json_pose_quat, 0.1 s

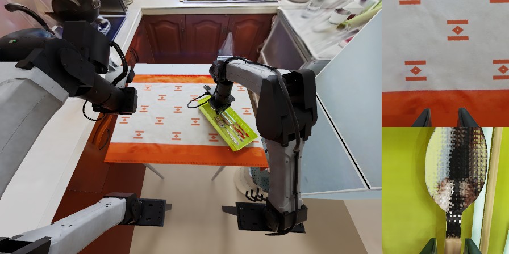R 424 -88 24, -1 -2 -100, 56 -83 1, 17. L 285 230 224, 39 0 -92, 0 -100 0, 18. Camera 31 26 558, 49 3 -87, 4 -100 -2
{"right": {"position": [0.424, -0.088, 0.024], "rotation": [0.010, 0.957, 0.290, -0.010], "gripper": 0.017}, "left": {"position": [0.285, 0.230, 0.224], "rotation": [0.002, -0.980, 0.000, -0.201], "gripper": 0.018}}

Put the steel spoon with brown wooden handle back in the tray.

{"right": {"position": [0.421, -0.091, 0.071], "rotation": [-0.002, 0.958, 0.287, -0.004], "gripper": 0.016}, "left": {"gripper": 0.017}}
